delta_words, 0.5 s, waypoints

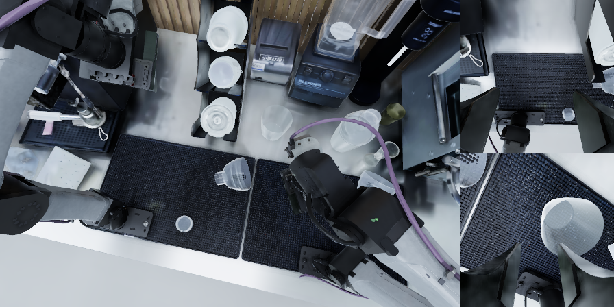R 173 590 103, -9 87 48, 94 -8 34, 44. L -204 440 309, 10 89 44, 98 -1 -21, 87. Camera 740, 0 95 32, 100 0 0

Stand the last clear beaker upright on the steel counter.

R left 5 down 8 away 15 tipaway 3 ccw 1 tipleft 1 close 1 L right 0
